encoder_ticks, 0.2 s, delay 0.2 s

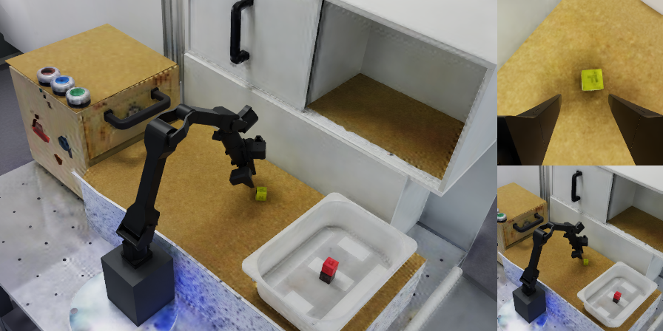R joints 3 111 79 -43 23 53, 417 -47 64, 26 -37 -89, -80 -60 2, 59. Camera -565 -838 1184, 59 48 -65, 67 -74 6
2078,3316,2949,1563,2308,2646,59

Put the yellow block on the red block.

2063,3309,2938,1581,2303,2614,60
